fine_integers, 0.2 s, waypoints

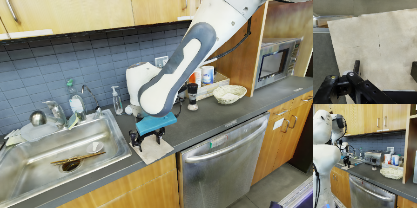R 478 435 4, 2 0 -100, 2 100 0, 78. Camera -3 598 439, 82 -37 -43, -46 -88 -11
47842,43535,397,346,31221,72,7799

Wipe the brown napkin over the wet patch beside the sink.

47997,44431,995,445,31451,-67,7793
